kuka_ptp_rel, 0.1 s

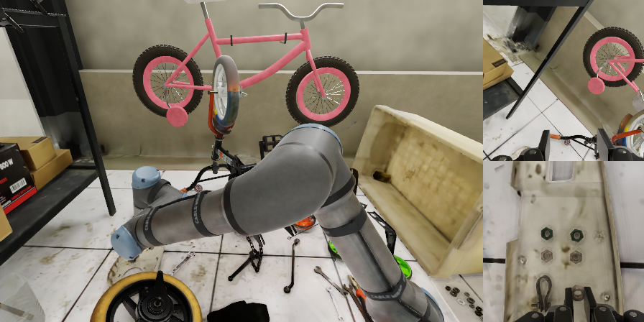R joints -35 -127 -84 -44 88 67, 554 204 58, 17 17 -97, -20 -96 -20, 15. L joints -69 -66 -75 -74 75 -29, 444 283 736, 84 4 -55, 38 -76 52, 48. Camera -127 -11 705, 88 -15 -45, -17 -99 0

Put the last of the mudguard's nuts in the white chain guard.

R: PTP_REL {A1 0.01, A2 -0.02, A3 0.05, A4 -0.04, A5 -0.01, A6 0.01}
R: GRIP(0.2)
